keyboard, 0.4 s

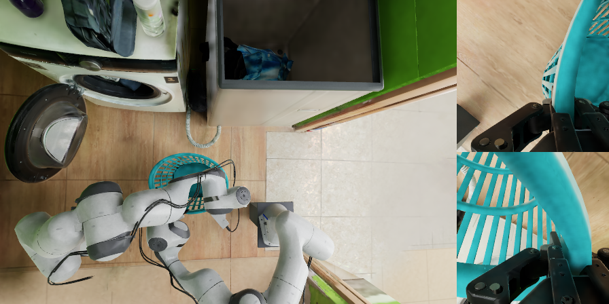R -201 1212 -129, -17 85 50, -86 12 -50, 8. L 95 1202 -189, -24 95 -21, -64 1 77, 8. Camera 1635, 13 99 6, 99 -13 0

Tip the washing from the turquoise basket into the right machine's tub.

R> f9 x8 L> f10 x8
